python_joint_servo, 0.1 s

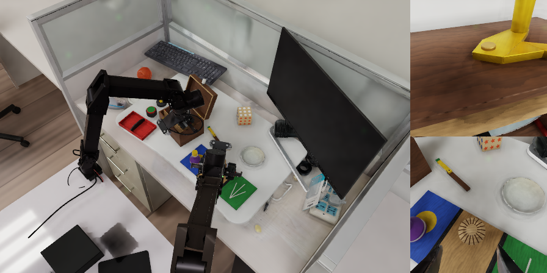R joints 35 75 44 -7 4 2, 321 -93 96, 66 39 -64, 51 -86 -1, 55. L joints -26 109 89 -58 -18 165, 388 161 57, 27 18 -94, 14 96 23, 13. Camera -150 -491 1063, 43 43 -79, 71 -70 0
right.servo_j([0.605, 1.312, 0.770, -0.121, 0.071, 0.031])
right.gripper.move(0.055)
left.servo_j([-0.459, 1.895, 1.547, -1.004, -0.321, 2.876])
left.gripper.move(0.013)

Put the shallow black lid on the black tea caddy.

left.servo_j([-0.465, 1.885, 1.563, -1.031, -0.321, 2.868])
left.gripper.move(0.012)
